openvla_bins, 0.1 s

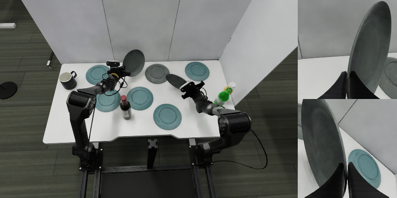R 237 -93 1043, -18 -60 78, 76 -58 -28, 4. L -163 -197 1103, 25 -56 79, 97 11 -23, 3. Camera 1032, 2 -49 -87

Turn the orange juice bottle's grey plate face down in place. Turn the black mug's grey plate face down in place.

127 125 133 135 155 97 0 129 124 129 138 102 160 0
